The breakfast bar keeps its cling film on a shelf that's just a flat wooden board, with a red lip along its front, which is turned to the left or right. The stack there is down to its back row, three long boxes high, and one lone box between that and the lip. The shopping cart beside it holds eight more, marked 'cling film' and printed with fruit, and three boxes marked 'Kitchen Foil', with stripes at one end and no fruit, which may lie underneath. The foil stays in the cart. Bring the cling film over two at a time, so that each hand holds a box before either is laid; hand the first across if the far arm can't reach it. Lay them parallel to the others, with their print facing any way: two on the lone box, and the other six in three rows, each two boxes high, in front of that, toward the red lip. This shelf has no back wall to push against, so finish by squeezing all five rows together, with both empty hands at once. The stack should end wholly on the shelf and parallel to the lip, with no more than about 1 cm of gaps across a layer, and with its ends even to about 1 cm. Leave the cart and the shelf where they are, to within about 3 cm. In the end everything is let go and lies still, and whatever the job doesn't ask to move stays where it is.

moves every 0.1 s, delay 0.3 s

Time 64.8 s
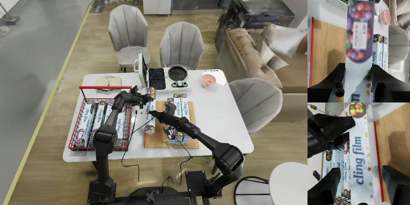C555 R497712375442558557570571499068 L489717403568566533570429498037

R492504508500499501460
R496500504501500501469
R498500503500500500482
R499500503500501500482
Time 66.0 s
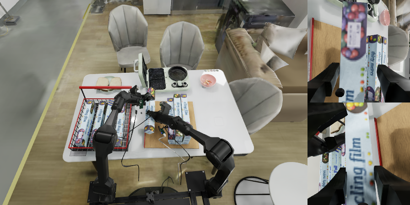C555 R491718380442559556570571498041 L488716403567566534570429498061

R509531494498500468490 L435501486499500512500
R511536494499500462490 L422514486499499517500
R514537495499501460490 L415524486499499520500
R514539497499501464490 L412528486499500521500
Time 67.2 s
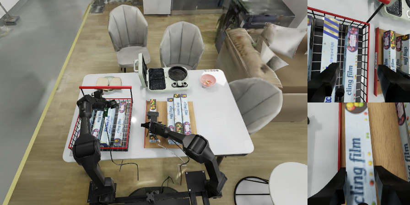C555 R494748378494585553600508499041 L426714389534585540593463499062

R515495500501502493490 L410530483496499521500
R515495500501502493490 L424529486496499518500
R515495500501502493490 L437528488495500515500
R513495500501502494490 L459526492494500510500
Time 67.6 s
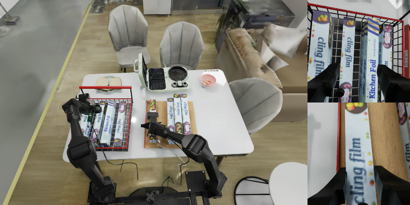C555 R494749378494584553600507499041 L399716384515590541599484500062

R509495500501501496490 L474524494494500506500
R505496499 L483521496495500504500
R502497499 L485519497495500503500
R501500499 L486519497495500503500
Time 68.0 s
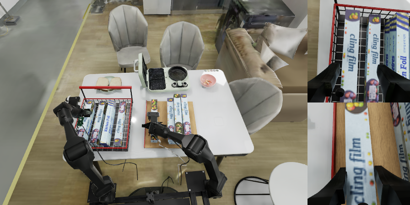C555 R496749378499584554600502498041 L384719380503591541600497500062

R502502499 L486519497495500503500
R501502499 L488516498496500502500
R501502499 L493510498
L497505498
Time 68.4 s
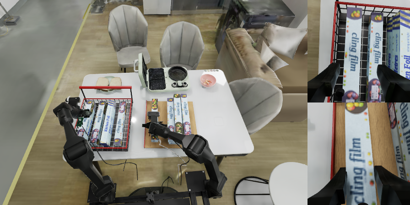C555 R497747378500584555600501498041 L383720380502592540600498500062

hold
hold
hold
hold
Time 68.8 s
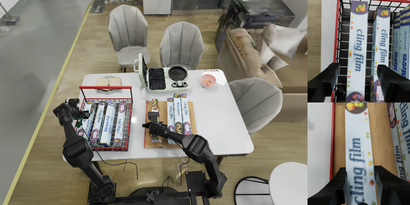C555 R497748378500584554600501498041 L380723380501593537600499500062

L501506500
L501511500
L502522502499501500500
R499500500500501501490 L503530503
L504533504
L504532504
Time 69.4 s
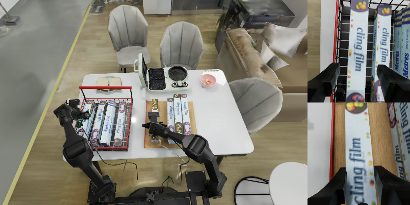C555 R497748378500584554600501498041 L380726379501593537600499500062

L505523505
L506516505
L505508504501501500460
L505503503500501500460
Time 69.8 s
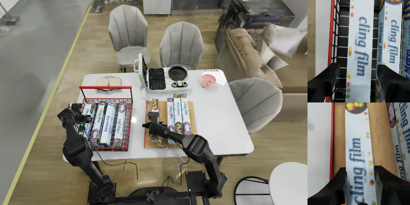C555 R497748378500584554600502497041 L379736379500594535600500500062

L505501503500501499475
L505500503500501499486
L505497502500501499486
L504494502501501499486
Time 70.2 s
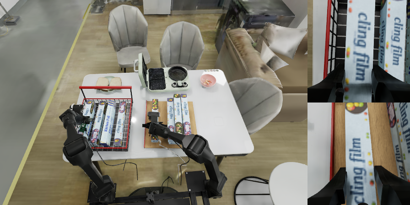C555 R497748378500584554600502497041 L379739379500593536600500500037

L503483501
L502472500501500499490
R499502501 L505459500502500499490
R499505501 L508448501504499500490
R499511501 L519452501505499501490
R499516501 L529461502505499501490
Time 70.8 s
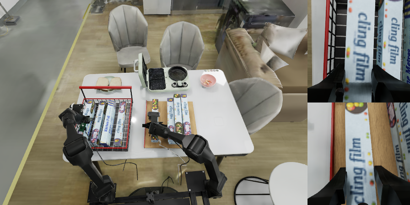C555 R497748378500584554600502497041 L380737379502594535600499499037

R499519500 L541475503503500500490
R500519499 L548485503
R501515499 L550491502
R501511499 L549492503
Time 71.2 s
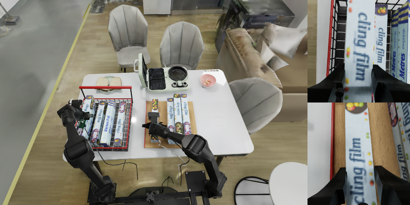C555 R497750378500584555600503497041 L385725380501593538600500500037

R501507500499499499528 L547491504
R501506500499500499528 L547491505503498500490
R501505499499500499520 L546491505503499500490
R502504499 L546491505503499500490
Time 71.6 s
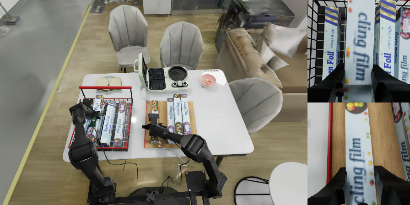C555 R497753378499584555600503497045 L402725380502593536600498498037

R502496499 L546491505503499501490
R502487499 L546491506503499501490
R503469497 L546491506503499501490
R504453495 L545491506503499501490
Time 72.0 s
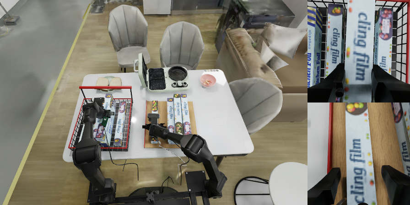C555 R497753378499583555600503497068 L418724382503594535600498498037

R505439492500500500500 L545490506503498501490
R505430489500500501500 L545489508504498501490
R516435489499499502500 L545491508503499500490
R527443490497498504500 L544493507
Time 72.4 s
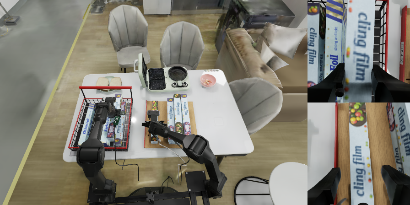C555 R497742379499583556600503497068 L434725382503594534600498498037

R548460493496496507500 L545494506
R565473496495496509500 L546494506
R575485493498496511500 L551498507
R573489490501496513500 L557502507503499501490
